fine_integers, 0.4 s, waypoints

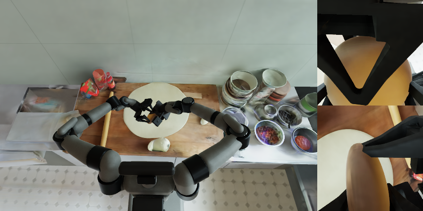R 377 5 262, 5 63 -78, 42 69 59, 35. L 372 15 247, -30 -76 -58, -95 25 17, 73. Camera -129 -49 1236, 51 2 -86, 2 -100 -1
37748,471,26197,-6425,-28004,-10084,3483,37213,1463,24706,14404,-17150,5487,7290

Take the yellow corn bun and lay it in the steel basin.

37757,494,26223,-6429,-27965,-10226,3348,37213,1463,24706,14377,-17229,5524,9000
